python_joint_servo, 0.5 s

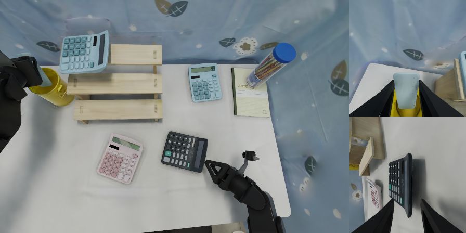R joints 22 14 -2 -109 -66 -12 48, 289 -195 64, 61 52 -60, -21 -62 -75, 39. L joints 41 -38 -50 80 54 38 -32, 611 323 192, 82 13 -56, 15 -99 -1, 37. Camera 296 -26 663, 26 -10 -96, -9 -99 8
right.servo_j([0.376, 0.250, -0.037, -1.901, -1.143, -0.201, 0.834])
right.gripper.move(0.039)
left.servo_j([0.708, -0.665, -0.864, 1.398, 0.942, 0.669, -0.553])
left.gripper.move(0.037)

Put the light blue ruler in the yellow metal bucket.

right.gripper.move(0.040)
left.servo_j([0.635, -0.616, -0.836, 1.322, 0.941, 0.632, -0.474])
left.gripper.move(0.031)
